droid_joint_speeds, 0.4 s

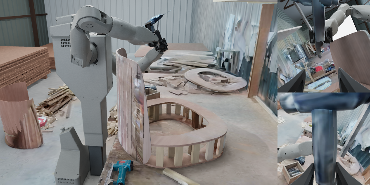R joints 24 -133 -29 118 -106 34 38, 468 -22 670, 1 100 1, 93 -1 38, 31. L joints 29 26 -3 -109 49 13 74, 492 129 601, -16 -93 32, -90 1 -43, 49. Camera 560 -1745 881, -11 93 -34, 99 12 0

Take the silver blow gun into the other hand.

[0.09, 0.01, -0.08, -0.01, 0.02, 0.02, -0.02, 1.00, 0.08, -0.18, -0.04, -0.05, 0.12, 0.10, -0.18, 0.45]
